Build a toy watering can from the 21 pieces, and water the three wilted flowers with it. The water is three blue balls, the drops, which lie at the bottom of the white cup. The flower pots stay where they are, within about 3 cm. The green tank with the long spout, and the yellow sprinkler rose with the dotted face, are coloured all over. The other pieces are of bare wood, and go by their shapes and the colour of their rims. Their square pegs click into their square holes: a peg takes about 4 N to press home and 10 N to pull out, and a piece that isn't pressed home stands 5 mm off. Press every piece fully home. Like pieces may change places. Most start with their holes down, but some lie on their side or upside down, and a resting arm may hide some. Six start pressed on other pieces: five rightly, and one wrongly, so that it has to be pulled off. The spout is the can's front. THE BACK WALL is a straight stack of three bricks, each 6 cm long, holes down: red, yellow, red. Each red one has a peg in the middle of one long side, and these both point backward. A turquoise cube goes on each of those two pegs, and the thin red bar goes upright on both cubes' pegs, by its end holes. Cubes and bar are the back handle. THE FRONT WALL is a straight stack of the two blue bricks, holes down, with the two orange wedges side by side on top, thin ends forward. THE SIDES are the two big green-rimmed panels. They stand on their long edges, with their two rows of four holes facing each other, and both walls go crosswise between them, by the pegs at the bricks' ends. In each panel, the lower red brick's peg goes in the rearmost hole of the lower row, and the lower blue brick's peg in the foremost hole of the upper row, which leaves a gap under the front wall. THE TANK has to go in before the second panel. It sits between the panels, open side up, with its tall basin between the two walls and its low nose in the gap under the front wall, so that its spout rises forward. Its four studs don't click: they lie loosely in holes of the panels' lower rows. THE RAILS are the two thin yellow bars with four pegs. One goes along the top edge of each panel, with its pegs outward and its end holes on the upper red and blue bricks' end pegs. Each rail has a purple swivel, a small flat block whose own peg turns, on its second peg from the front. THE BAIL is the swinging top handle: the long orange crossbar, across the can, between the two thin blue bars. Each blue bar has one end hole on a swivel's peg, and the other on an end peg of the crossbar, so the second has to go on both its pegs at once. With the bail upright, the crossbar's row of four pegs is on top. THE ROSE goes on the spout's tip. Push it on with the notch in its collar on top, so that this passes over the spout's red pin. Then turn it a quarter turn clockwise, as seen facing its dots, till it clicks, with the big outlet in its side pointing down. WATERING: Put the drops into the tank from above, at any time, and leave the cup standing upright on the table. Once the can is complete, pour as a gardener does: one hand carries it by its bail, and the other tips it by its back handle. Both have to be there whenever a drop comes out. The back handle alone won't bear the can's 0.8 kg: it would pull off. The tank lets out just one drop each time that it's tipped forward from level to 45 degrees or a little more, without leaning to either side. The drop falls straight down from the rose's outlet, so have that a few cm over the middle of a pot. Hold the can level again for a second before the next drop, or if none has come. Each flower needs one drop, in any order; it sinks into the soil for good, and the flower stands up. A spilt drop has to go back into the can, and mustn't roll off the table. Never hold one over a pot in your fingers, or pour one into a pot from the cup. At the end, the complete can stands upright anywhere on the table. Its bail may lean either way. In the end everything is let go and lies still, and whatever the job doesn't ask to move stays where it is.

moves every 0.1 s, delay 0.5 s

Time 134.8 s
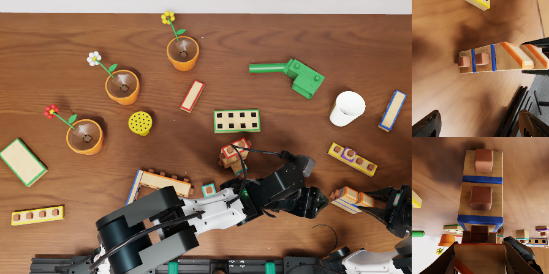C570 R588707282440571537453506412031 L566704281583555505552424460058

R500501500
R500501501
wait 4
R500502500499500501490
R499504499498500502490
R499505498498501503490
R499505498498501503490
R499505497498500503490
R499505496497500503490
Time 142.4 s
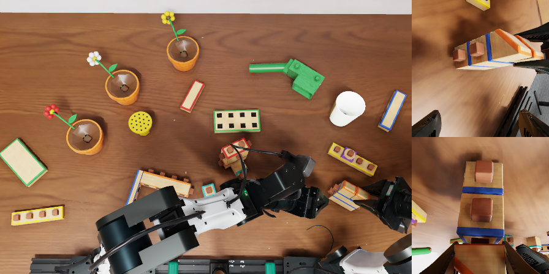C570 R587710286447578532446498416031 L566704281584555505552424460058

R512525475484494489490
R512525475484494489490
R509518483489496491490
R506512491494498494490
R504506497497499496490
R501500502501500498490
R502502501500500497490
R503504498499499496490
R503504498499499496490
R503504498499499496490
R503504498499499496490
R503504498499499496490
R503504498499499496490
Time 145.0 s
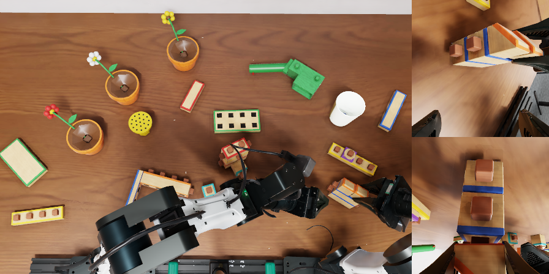C570 R587709287446577535445499417031 L566704281584555505552424460058

R504505495497498496490
R504505495497498496490
R504505495497498496490
R504505494497498496490
R504505495497498496490
R504504495497499496490
R504504495497499496490
R504504495497499496490
R504504495497498496490
R504504495497498496490
R503507493495499495490
R501511491492499495490
R502513490490499493490
R503515489488499492490
R504518486488498492490
R506521482487498492490
R507524478485497492490
R508527474483496491490
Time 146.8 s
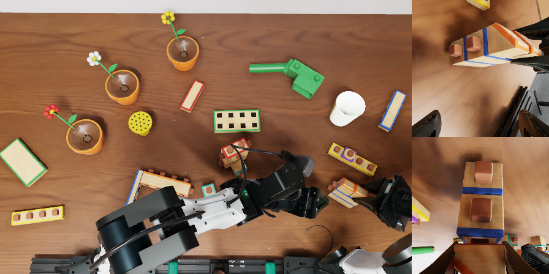C570 R587710287447578534445499416031 L566704281584555505552424460058

R509529471481496490490
R510531468479495490490
R511530469480495489490
R511530470480495489490
R510530470482495490490
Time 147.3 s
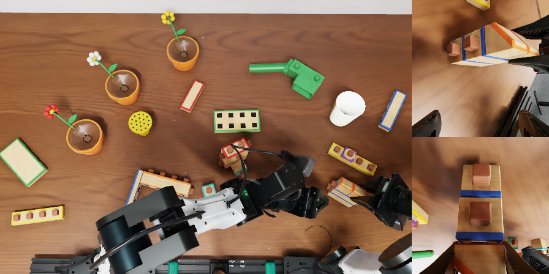C570 R586710288448579532445498417031 L566704281584555505552424460058

R510530470483495490490
R510530470483495489490
R511529470482495487490
R511529471480495487490
R512529471478496488490
R512529471477496490490
R511529470477495492490
R510529469479495493490
R509529469480495494490
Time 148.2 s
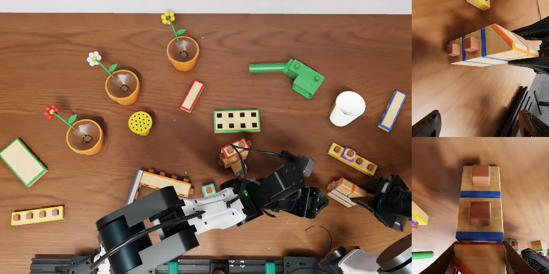C570 R586710287450580533445499417031 L566704281584555505552424460058

R509529469482495493490
R508529469484494493490
R509529469484495491490
R510528471485495489490
R509529470482495489490
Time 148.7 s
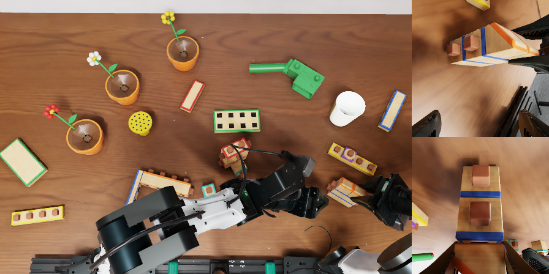C570 R586710288449580531445498417031 L566704281584555505552424460058

R510529470480495490490
R510529471480495490490
R510529471480495490490
R507520481487497493490
R505511492493499496490
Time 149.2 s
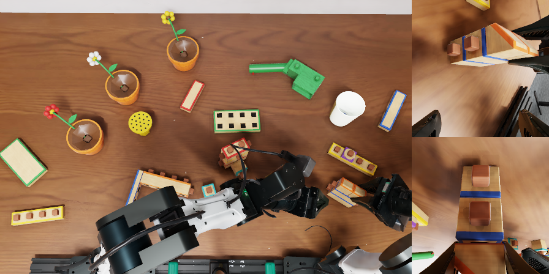C570 R586710287449580533445499417031 L566704281584555505552424460058

R503504499497500498490
R501498506502501500490
R502500504501501499490
R502502502500500499490
R502502501
R502502501
R502502502
R502502502
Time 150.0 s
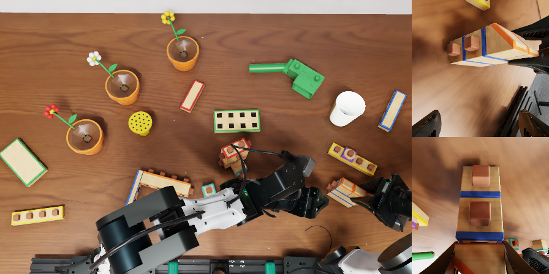C570 R586710287449580533444498417031 L566704281584555505552424460058

R502502502
R502502502
R502502502
R502502502
R501496507503500500490
R500491512507501501490
R501489514508501501490
R501487514508502501490
R501495505503501500490
R502503497498500499490
R502502497
R501502497
R500501497
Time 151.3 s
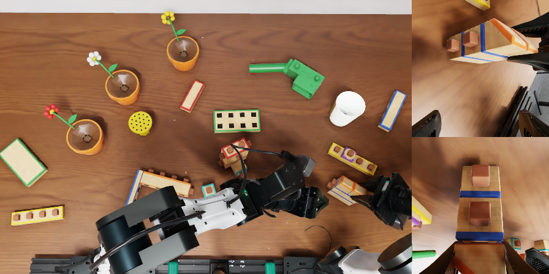C570 R587710289450579534444500417031 L566704281584555505552424460058

R500501497
R500501497
R500501497
R500501497
R501501498
R501501498
R501501498
R501501498
R501501498
R501501498
R501501498
R501501498499499499514
R501501499499499499512
R501501499499499499510
R499499501
R498497503
R498497504502501502500
R498496504503501502500
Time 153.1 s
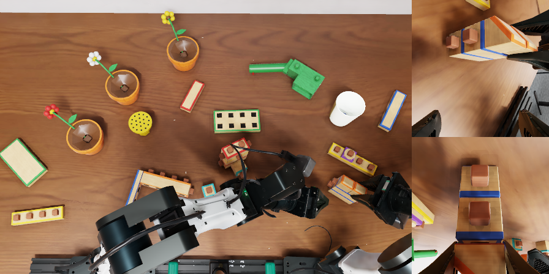C570 R587711289451580534444500417037 L566704281584555505552424460058

R498495505503501502500
R497494505503501502500
R497492506504501502500
R497491506504501503500
R497489506504501503500
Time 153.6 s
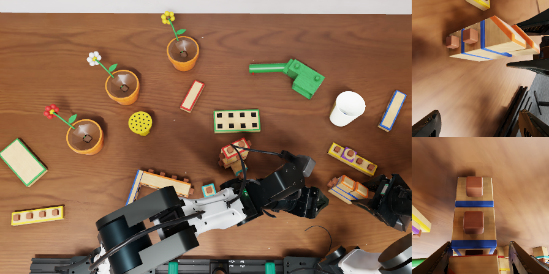C570 R588712287452582531445499417043 L566704281584555505552424460058

R498489507505501502500
R499489508506501502500
R500490509506501501500
R500490509506501501500
R500490509506501501500
R500490509506501501500
R500490509506501501500
R500490508505501501500
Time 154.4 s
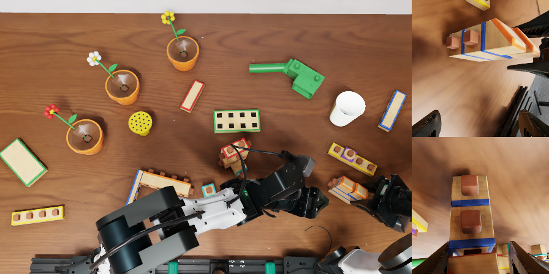C570 R587711287451582530445497417043 L566704281584555505552424460058

R501491508505501501500
R501491508505501500500
R501491508505501500500
R501491507505501500500
R501491507505501500500
R501491507505501500500
R501491507505501500500
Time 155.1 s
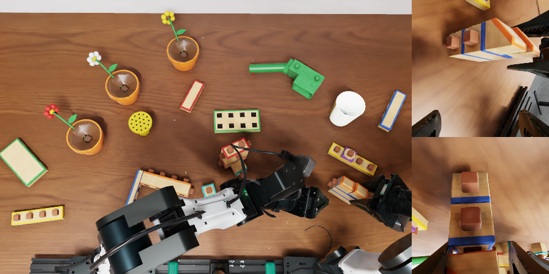C570 R587711287450581531445497417043 L566704281584555505552424460058

R501491507505501500500
R501493507504500500500
R501495505
R502497503
R501498502
R502499502
R502499501
R502499501
R501499501
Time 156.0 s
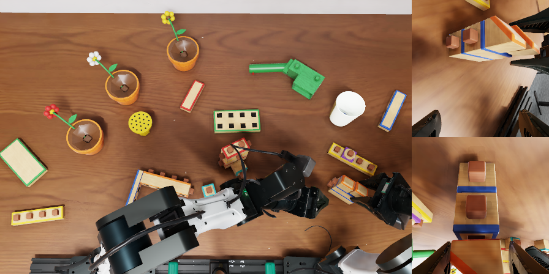C570 R587709288450580534444500417043 L566704281584555505552424460058

R501499502
R501499501
R501499501
R502499502
R502498502
R503498502
R503498502
R502499501
hold
R500500501
R499501500
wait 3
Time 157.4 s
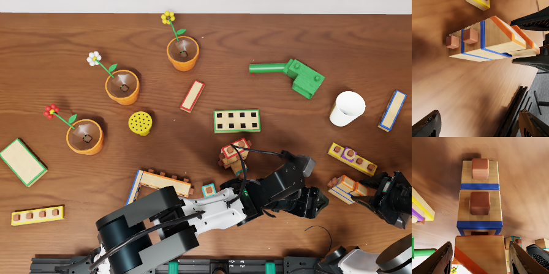C570 R587709289450580534444500417043 L566704281584555505552424460058

hold
hold
R500500500
hold
R500499500
R500498500
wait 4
R501498501
R501499501
R501499501
R501499501
R501499501
R501499501
hold
R501499501
hold
R501499501
R501499501
R501500501
R501500500
hold
hold
R499501500
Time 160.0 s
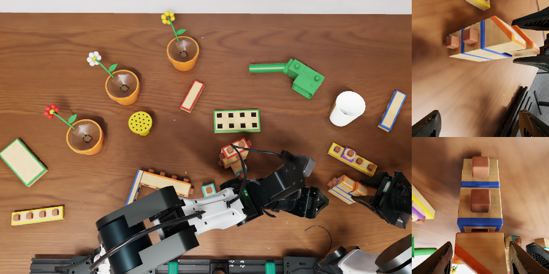C570 R587708289450580534444501417043 L566704281584555505552424460058

R499502499
R499502499
R499502499
R499502499
R499502499
R499501499
R499501499
R499501499
R499501499
R499501499
R499501499
hold
R499501499
R499501499
R499501499
R499501499
R498501499
R498501500
R499501499
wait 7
R499501500500500501460
R499501500500500500460
R499501500500500500469
R500501500500500500469
R500501500500500500469
hold
hold
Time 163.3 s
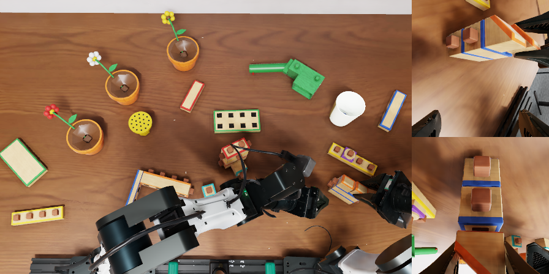C570 R587708289450580534444501417031 L566704281584555505552424460058

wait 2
R501505496497500498490
R502509492494499496490
R502510491492499495490
R502511491492500495490
R502514488490499495490
R502517485488499495490
R502520481486498494490
R503522478485498494490
R503524475483498494490
R504526473482497493490
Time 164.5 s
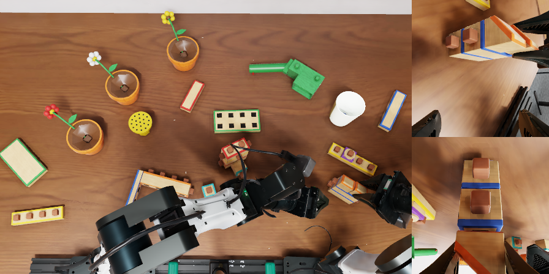C570 R587708289451580534444501417031 L566704281584555505552424460058

R504525474482497493490
R505524474482497493490
R505524474484497493490
R503523474486497494490
R504523474485498493490
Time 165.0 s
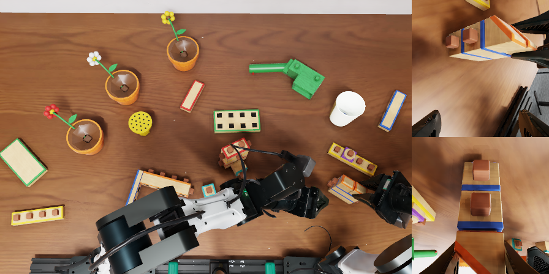C570 R587709289452581534444502417031 L566704281584555505552424460058

R504523475484498492490
R504522475482498492490
R506522475480498492490
R506522475480498494490
R505523474479498496490
R504523473480498498490
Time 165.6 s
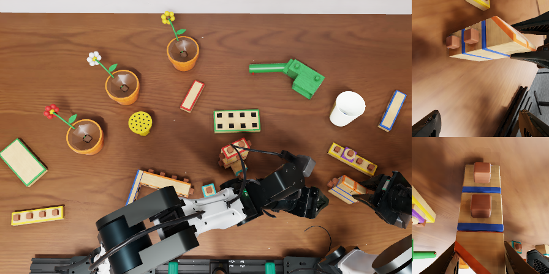C570 R587709289453582534445503417031 L566704281584555505552424460058

R504523474482498498490
R503523473484498497490
R503524473485498497490
R502523474486497496490
R503523474486498494490
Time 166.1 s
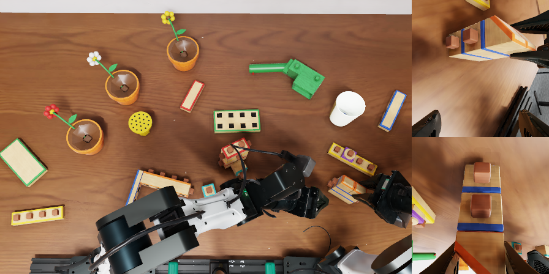C570 R587709289453582533445502417031 L566704281584555505552424460058

R503523474484498494490
R504522475483498494490
R504522475482498495490
R505522475482498495490
R502515484488500497490
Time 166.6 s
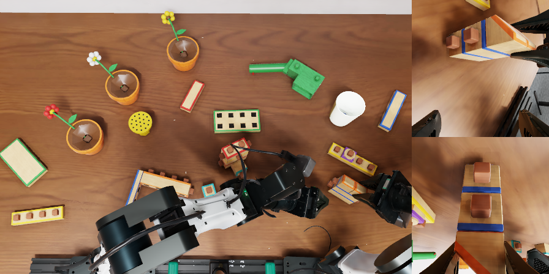C570 R587709289452581533445502416031 L566704281584555505552424460058

R500507493494501500490
R499500500498502501490
R498493506502503503490
R499495505501502502490
R500498503
R501498502
R501498502
R500498502
R500498503
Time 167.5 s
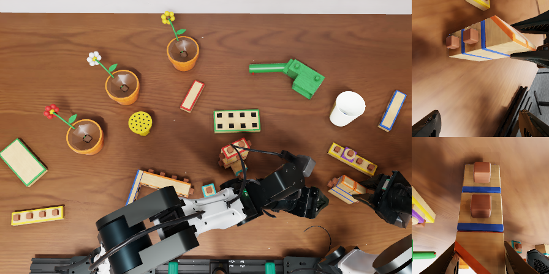C570 R587709289453581534445502417031 L566704281584555505552424460058

R500498503
R501498502
R501498502
R500498502
R500498503
R500498503
R501498502
R501498502
R500498502
R500498503
R500498503
R501498502
R501498502
R500498503
R500498503
R500498502
R501498502
R501498502
R500498503
R500498503
R500498502
R501498502500501500517
R500498502500501500517
R501498502500501500514
R501498502
R501498502
R501498502
R502497502 L499501500501501502500
R503496501 L497503500502501503500
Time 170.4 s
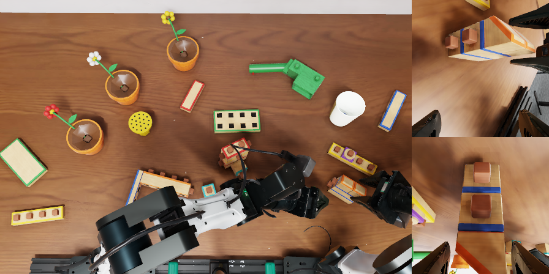C570 R587709289453581534445502417046 L566704281584555505552424460058

R505494499 L491506500505503508517
R507492498 L487507501509505511517
R511487498501500497500 L480505502514509516508
R515483498502499496500 L476498504519513518500
R516480498504495492500 L470490504522518520500
R516479498505491489500 L467484505524523520500
R511480500508483482500 L462481504523527521500
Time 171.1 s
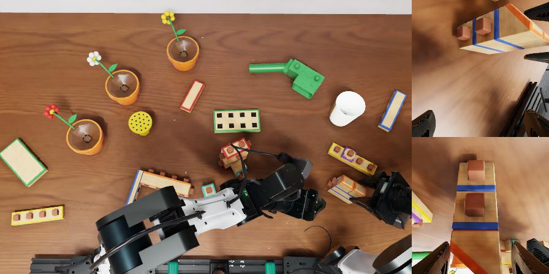C570 R586709288451581533444500417046 L563709280579562503557429460071

R507480502510476476500 L458481503521530521500
R498484502512468471500 L455478502518532521500
R492488504513463469500 L454476501515534521500
R491488506515460466500 L458474501512533518500
R490489506515458465500 L461475502510531516500
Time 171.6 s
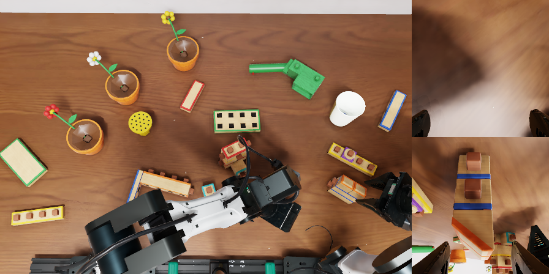C570 R589703287452582532449504414046 L543717275546589499568464437075

R490486507516458463500 L469479503508526512500
R491483508517458463500 L477484504506522509500
R490482507517460463500 L488488505505516504500
R490482507517460462500 L494491505504511501500
R488481505518462462500 L498492505504507499500
